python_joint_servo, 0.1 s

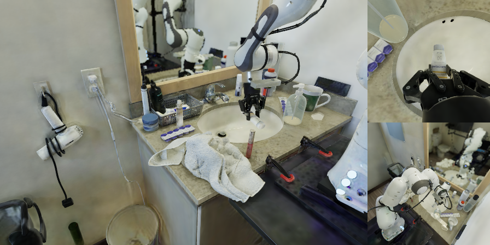R joints -22 38 5 -116 -4 135 -4, 480 -139 -10, -31 9 -95, 20 98 3, 49. Camera -99 622 503, 72 -46 -51, -54 -84 -1
arm.servo_j([-0.376, 0.660, 0.091, -2.018, -0.074, 2.349, -0.063])
arm.gripper.move(0.049)

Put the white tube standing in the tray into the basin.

arm.servo_j([-0.369, 0.805, 0.049, -1.873, -0.101, 2.296, -0.060])
arm.gripper.move(0.009)
